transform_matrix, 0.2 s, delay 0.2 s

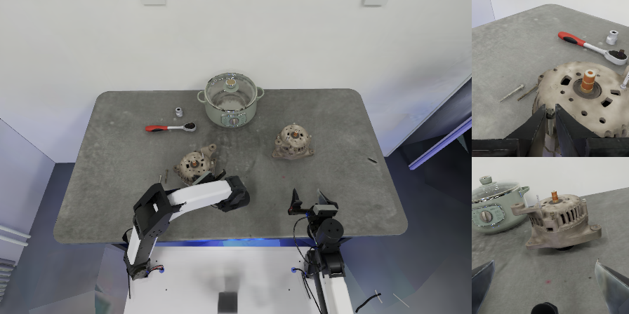R 233 -275 155, 98 13 -17, 8 -97 -25, 88. L 284 120 154, 65 66 -39, 72 -70 2, 8. Camera -107 -16 979, 50 -1 -86, 0 -100 1
right matrix: 0.198 0.080 0.977 0.233 -0.229 -0.965 0.126 -0.275 0.953 -0.249 -0.173 0.155; gripper: 0.088
left matrix: 0.259 0.718 0.646 0.284 0.292 -0.696 0.657 0.120 0.921 0.018 -0.390 0.154; gripper: 0.008

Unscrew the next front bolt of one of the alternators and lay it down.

right matrix: 0.198 0.081 0.977 0.233 -0.229 -0.965 0.126 -0.275 0.953 -0.248 -0.172 0.155
left matrix: 0.292 0.641 0.709 0.284 0.241 -0.767 0.594 0.121 0.925 -0.002 -0.379 0.192; gripper: 0.000
